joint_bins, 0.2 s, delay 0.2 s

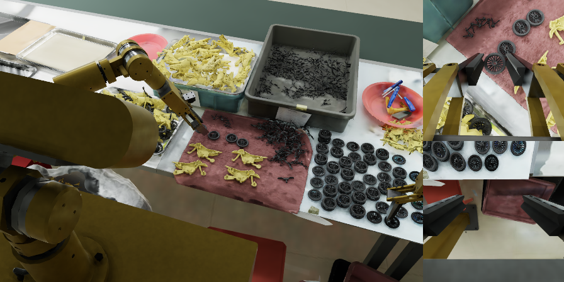R joints -48 40 87 -100 57 135 28, 433 -466 120, 2 0 -100, -1 -100 0, 91. L joints 21 83 -36 -44 -55 68 7, 664 140 39, 31 -39 -87, -77 -64 1, 38. Camera -142 -165 881, 65 22 -73, 32 -95 0

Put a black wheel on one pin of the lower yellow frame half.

128 128 128 128 128 128 128 255 135 125 128 97 137 140 105 91
